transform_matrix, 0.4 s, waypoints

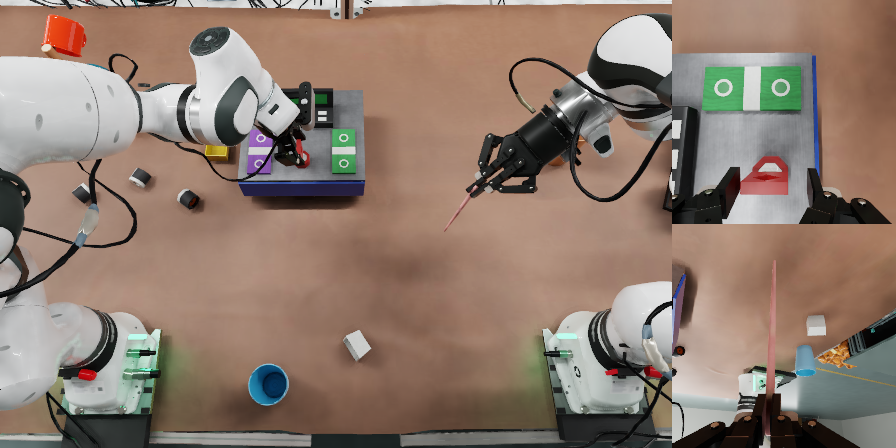R 237 -221 318, -38 68 -63, -87 -50 -1, 7. L 407 109 171, -1 -33 -94, -100 1 0, 59. Camera -99 22 1033, 36 1 -93, 0 -100 -1
right matrix: 0.322 -0.869 -0.376 0.237 -0.547 -0.495 0.675 -0.221 -0.773 -0.012 -0.634 0.318; gripper: 0.007
left matrix: -0.012 -1.000 -0.006 0.407 -0.945 0.013 -0.327 0.109 0.327 0.002 -0.945 0.171; gripper: 0.059

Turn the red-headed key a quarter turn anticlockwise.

right matrix: 0.313 -0.873 -0.375 0.237 -0.546 -0.489 0.681 -0.221 -0.777 -0.008 -0.629 0.318; gripper: 0.000
left matrix: -0.002 -1.000 -0.004 0.413 -1.000 0.002 0.002 0.111 -0.002 0.004 -1.000 0.164
